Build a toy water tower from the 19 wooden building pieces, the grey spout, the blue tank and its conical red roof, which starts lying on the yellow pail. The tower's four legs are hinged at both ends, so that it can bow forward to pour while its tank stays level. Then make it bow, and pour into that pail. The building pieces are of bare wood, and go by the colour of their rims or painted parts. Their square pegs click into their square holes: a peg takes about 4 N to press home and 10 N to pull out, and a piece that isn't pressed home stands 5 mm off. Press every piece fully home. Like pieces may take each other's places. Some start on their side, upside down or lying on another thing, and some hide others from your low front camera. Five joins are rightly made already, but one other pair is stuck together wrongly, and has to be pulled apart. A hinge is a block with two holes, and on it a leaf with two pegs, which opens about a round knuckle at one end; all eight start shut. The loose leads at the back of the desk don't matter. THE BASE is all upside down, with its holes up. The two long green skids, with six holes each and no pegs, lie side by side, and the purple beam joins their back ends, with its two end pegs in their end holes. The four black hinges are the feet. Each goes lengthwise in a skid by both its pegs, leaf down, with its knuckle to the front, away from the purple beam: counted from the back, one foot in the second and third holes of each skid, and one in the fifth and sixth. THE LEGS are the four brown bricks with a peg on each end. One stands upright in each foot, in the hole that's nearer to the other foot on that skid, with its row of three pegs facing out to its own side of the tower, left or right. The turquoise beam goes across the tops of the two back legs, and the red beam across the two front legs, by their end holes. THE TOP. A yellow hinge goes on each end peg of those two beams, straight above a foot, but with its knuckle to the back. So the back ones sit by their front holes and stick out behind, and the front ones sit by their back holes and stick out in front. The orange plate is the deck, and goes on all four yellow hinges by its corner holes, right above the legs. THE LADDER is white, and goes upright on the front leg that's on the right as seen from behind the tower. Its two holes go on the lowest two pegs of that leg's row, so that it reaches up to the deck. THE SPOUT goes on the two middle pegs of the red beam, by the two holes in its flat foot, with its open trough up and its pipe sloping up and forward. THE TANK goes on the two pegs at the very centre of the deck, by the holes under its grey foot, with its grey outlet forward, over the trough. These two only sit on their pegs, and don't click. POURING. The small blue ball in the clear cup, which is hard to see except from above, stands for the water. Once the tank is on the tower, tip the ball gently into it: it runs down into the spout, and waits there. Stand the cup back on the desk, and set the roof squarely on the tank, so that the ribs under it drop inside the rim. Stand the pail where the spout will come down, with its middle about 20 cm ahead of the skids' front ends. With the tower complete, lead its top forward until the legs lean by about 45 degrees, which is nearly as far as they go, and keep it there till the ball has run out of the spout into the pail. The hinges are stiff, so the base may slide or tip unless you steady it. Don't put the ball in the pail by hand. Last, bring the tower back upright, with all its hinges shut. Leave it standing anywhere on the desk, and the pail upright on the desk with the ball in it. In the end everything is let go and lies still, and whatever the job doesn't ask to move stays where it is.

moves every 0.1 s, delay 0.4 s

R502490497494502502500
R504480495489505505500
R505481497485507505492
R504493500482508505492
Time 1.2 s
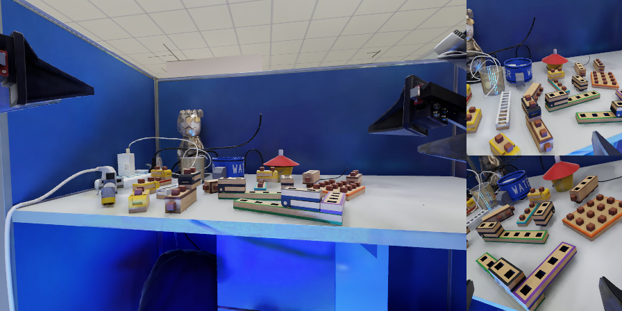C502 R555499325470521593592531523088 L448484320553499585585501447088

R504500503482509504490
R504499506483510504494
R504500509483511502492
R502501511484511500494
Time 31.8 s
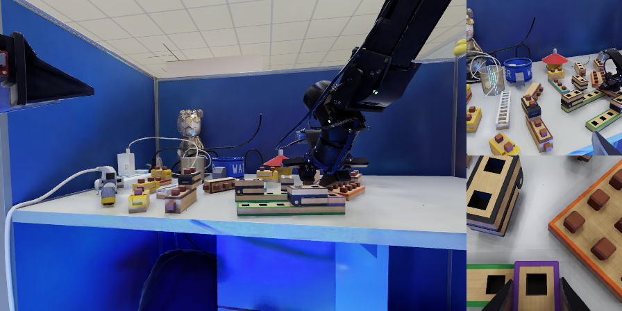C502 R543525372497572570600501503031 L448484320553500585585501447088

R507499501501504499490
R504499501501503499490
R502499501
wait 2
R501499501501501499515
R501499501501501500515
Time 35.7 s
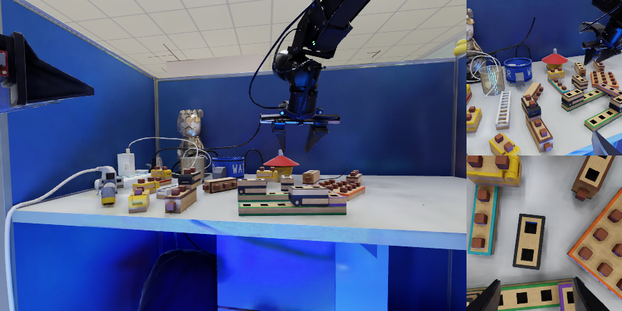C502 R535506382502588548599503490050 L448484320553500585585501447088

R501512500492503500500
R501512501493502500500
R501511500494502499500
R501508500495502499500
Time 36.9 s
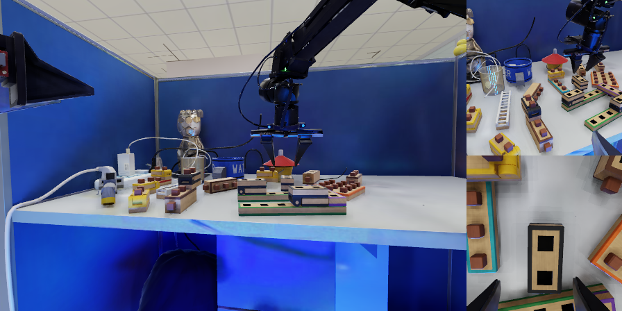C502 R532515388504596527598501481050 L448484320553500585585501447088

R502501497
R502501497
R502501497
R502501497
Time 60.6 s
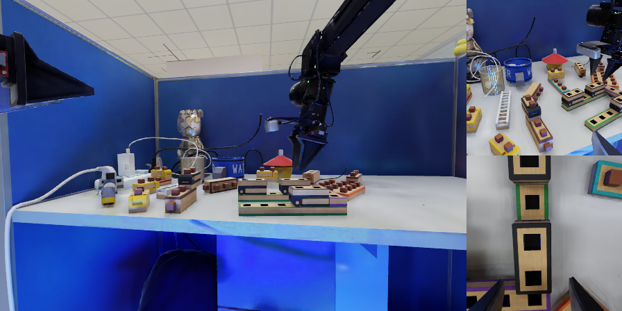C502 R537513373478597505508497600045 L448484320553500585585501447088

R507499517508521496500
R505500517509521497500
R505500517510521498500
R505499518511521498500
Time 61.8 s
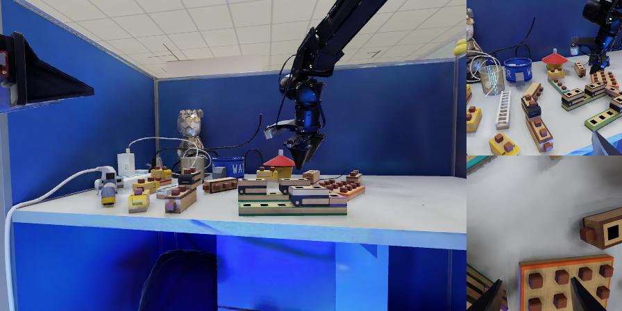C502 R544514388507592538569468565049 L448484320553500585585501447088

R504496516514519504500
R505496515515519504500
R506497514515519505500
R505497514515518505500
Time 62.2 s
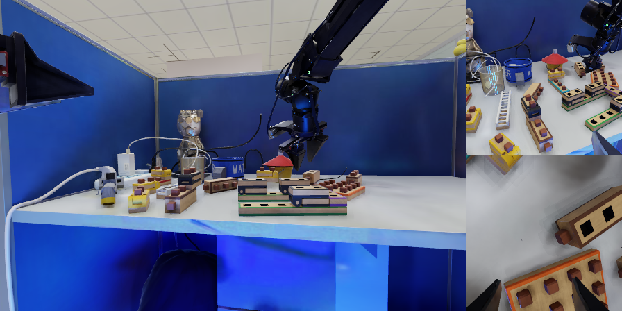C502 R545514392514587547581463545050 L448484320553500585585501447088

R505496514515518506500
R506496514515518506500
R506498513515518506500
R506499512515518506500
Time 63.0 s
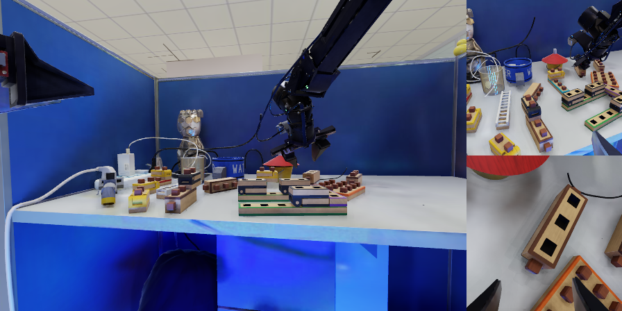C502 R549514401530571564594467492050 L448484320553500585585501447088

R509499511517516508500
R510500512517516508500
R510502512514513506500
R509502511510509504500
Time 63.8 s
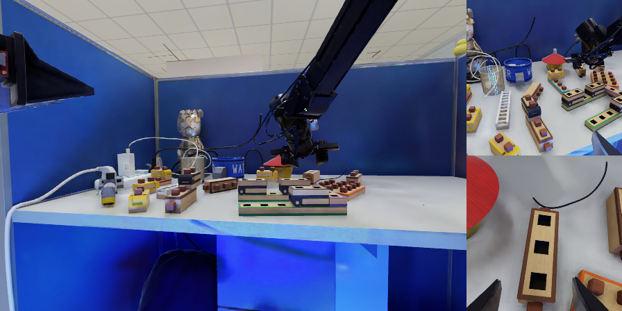C502 R553516407542555572589491456050 L448484320553500585585501447088

R507499508506505502500
R505498507505504501500
R504497505504503501500
R502496503503503500500
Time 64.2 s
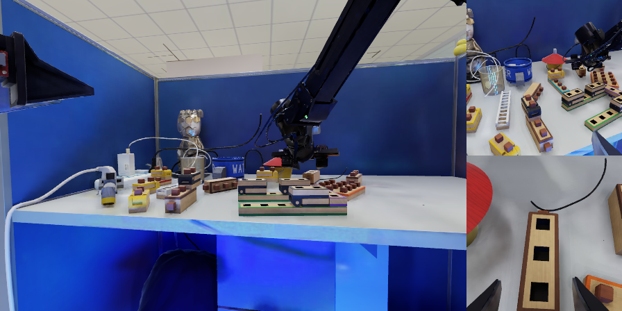C502 R555519410543553573587496452050 L448484320553500585585501447088

R502496503503502500500
R503496502502502500500
R502497502
R501497502
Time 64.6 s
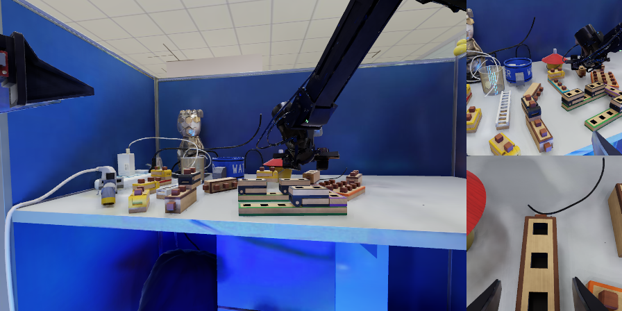C502 R556519411544552573586498450050 L448484320553500585585501447088

R502497502
R502498501
R502498501
R502498501
R502498501
R502498502
R502498501
R501498501
R501498501
R501498501
R501498502
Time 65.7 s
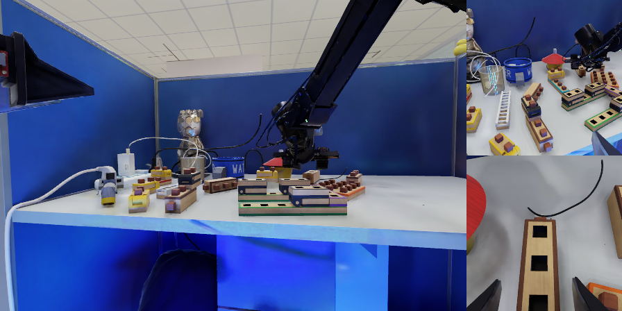C502 R556519411544552573586499449050 L448484320553500585585501447088

R501498501
R501498501
R501498501
R501498501
R500498501
R500498501
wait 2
R506505510
R512512519501501500500
R514515520
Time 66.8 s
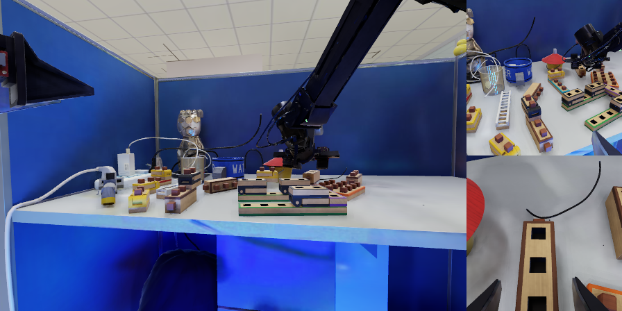C502 R556518411545551573586499449050 L448484320553500585585501447088

R511514517
R506508515
R504506513
R500504507
R498502503
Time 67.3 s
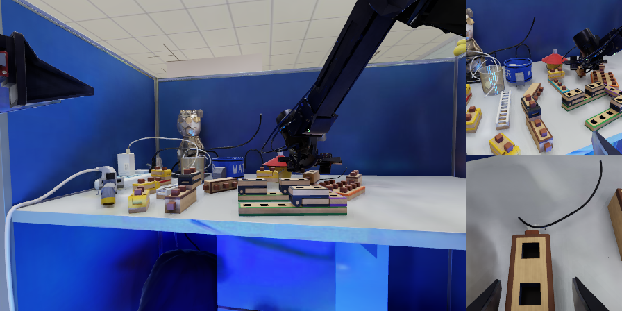C502 R562523417547550572584500445050 L448484320553500585585501447088

R497500502501499500468
R497500502501499500468
R499500501500499500480
R499501501500499500486
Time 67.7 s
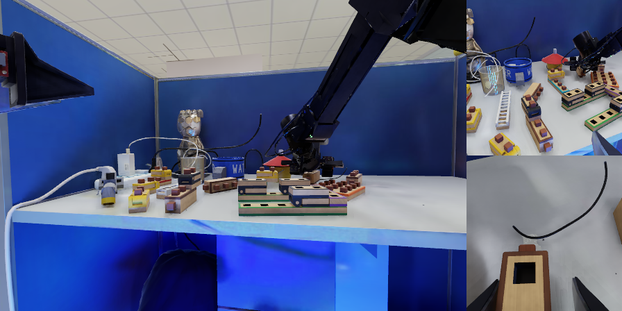C502 R564525420547550573584500446050 L448484320553500585585501447088

R499501501500499500486
R498501501500499500486
R498493500
R498484500
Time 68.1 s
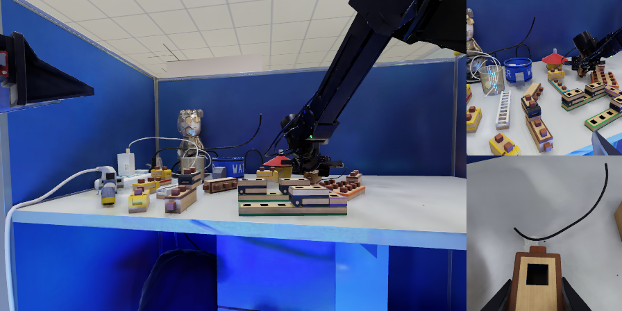C502 R564524420547550573584501446032 L448484320553500585585501447088

R499478500
R499472501
R499479501
R498489501
R498495500
R499495501
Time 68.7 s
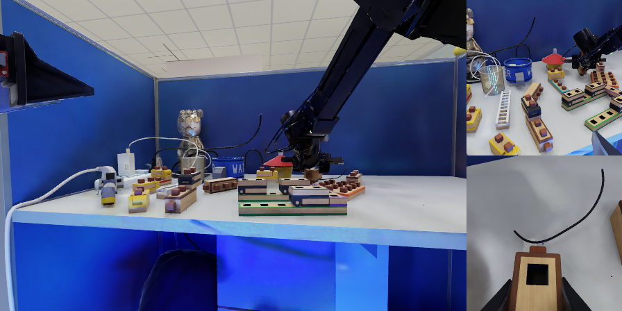C502 R564520420547550573584500446032 L448484320553500585585501447088

R498495501
R498495501
R498495501
R498495501
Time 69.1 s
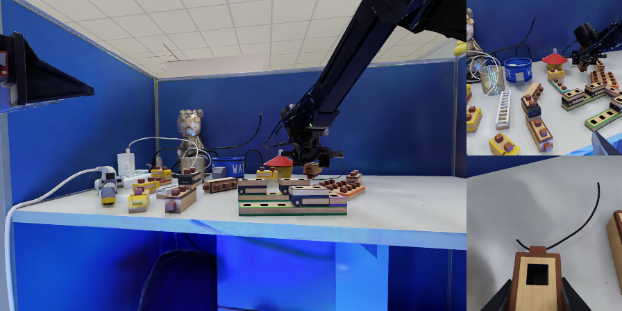C502 R564518420547550573584500446032 L448484320553500585585501447088

R499495501
R498495501
R499496501
R499496501
R499496501
R499496501
R499496501
R499496501
R499497500
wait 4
R496492497495495495490
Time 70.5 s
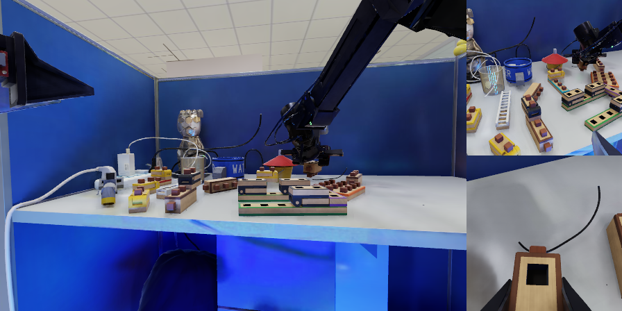C502 R564517421547550573584500446032 L448484320553500585585501447088

R493482495492491491490
R491482494490488488490
R491487494489487487490
R492494493488486486490
R492495492487486485490
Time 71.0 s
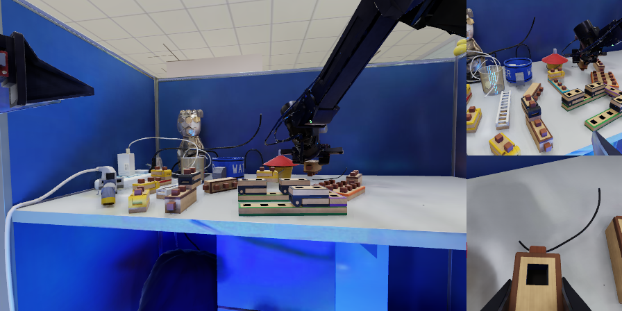C502 R563515420546551573586496449032 L448484320553500585585501447088

R492496492488486486490
R492497492488486486490
R493498492489486486490
R493498492489486486490
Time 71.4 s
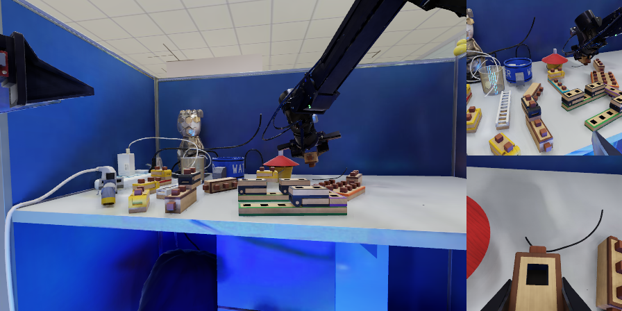C502 R560509418542553574591476466032 L448484320553500585585501447088

R492498492489486486490
R491498491489486486490
R491499491489485486490
R492500491489485486490
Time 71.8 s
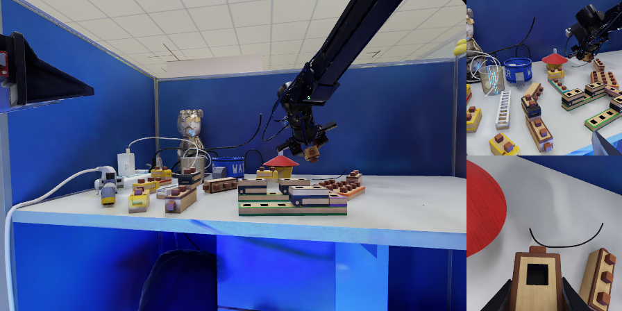C502 R557507415537557573589455489032 L448484320553500585585501447088

R492500491490485486490
R492500490490485487490
R491499490490485487490
R492499491490485487490
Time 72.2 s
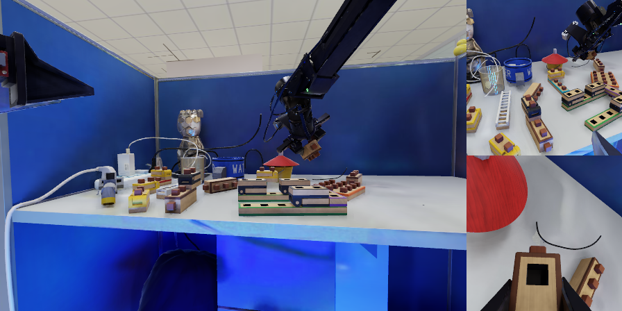C502 R553505412534560572579441512032 L448484320553500585585501447088

R492501490490485486490
R492501490491484486490
R492501490491484487490
R492500490491484487490
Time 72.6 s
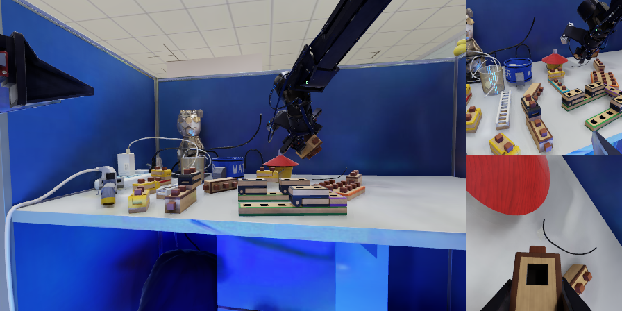C502 R550504408530563571565431533032 L448484320553500585585501447088

R493501489491484487490
R492502489491484487490
R492502489491483487490
R492502489491483487490
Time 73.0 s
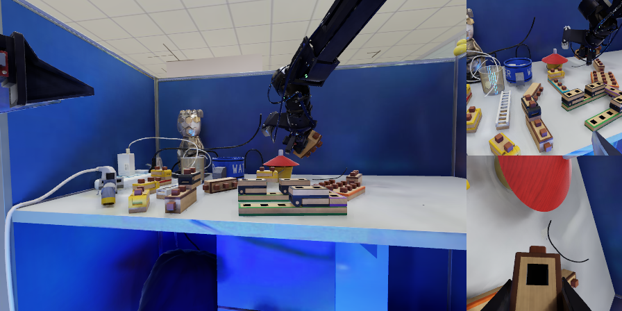C502 R548503405527566570547427550032 L448484320553500585585501447088

R493502489492483487490
R493502489492483487490
R493502489492483487490
R493503489492483487490
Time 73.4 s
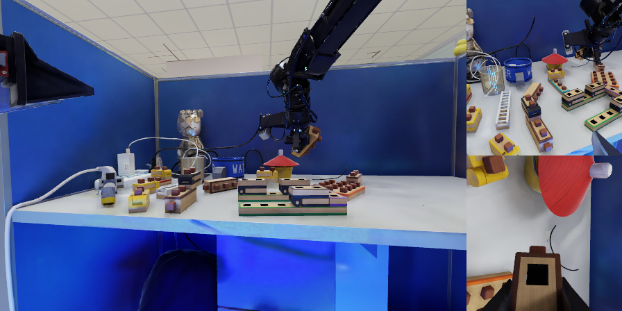C502 R545502402523569569524427565032 L448484320553500585585501447088

R493503488492483487490
R493503488492483488490
R493503488492482488490
R493504487492482488490
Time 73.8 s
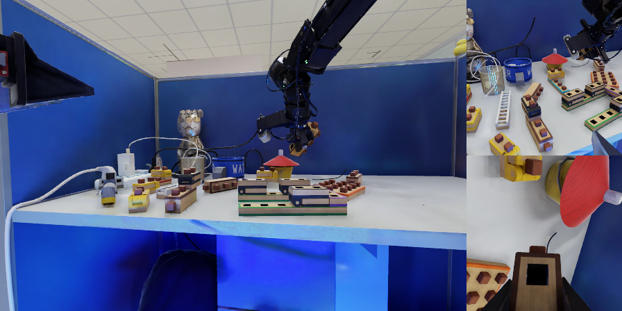C502 R542502397519572567494433574032 L448484320553500585585501447088

R493505487492482488490
R493504487493482488490
R494504487493482488490
R494504487493482488490
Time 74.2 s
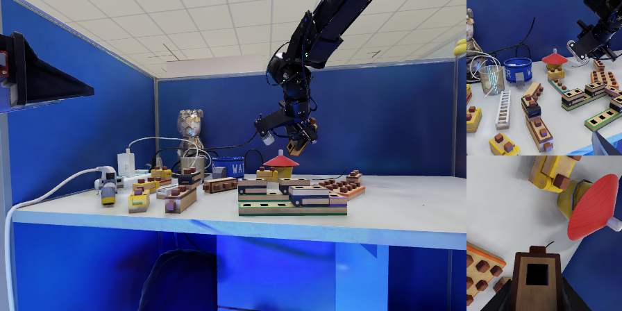C502 R540501393516575565469442575032 L448484320553500585585501447088

R494505487493482488490
R494505486493481488490
R494505486493481488490
R494505487493481488490
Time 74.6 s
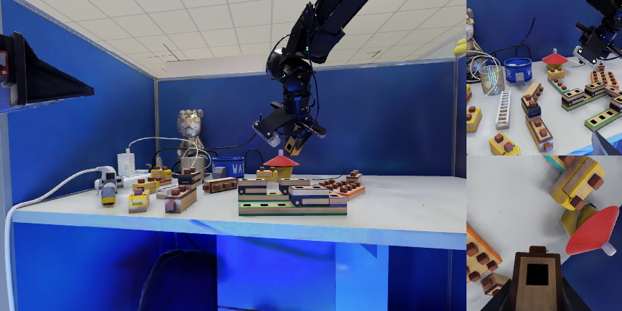C502 R538501390513577563448451570032 L448484320553500585585501447088

R494506486494481489490
R494507486494481489490
R494507486494481489490
R494507486494481489490
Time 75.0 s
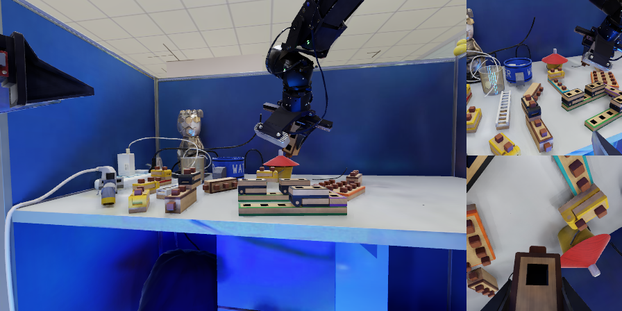C502 R535501385509580560425466557032 L448484320553500585585501447088

R495508485494480489490
R495508486494480489490
R495510486494480489490
R495511486494481490490
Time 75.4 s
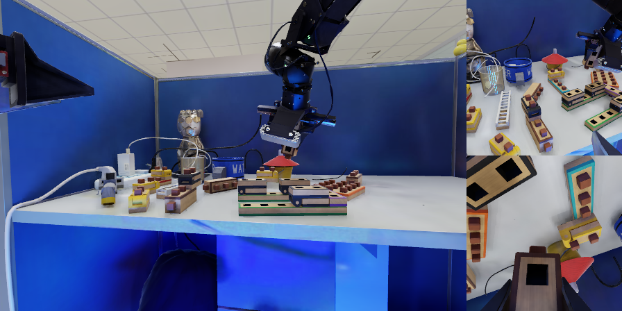C502 R533502380506582557410479539032 L448484320553500585585501447088

R497509489495487493490
R498509492496491495490
R499511494497493496490
R499512494497493496490
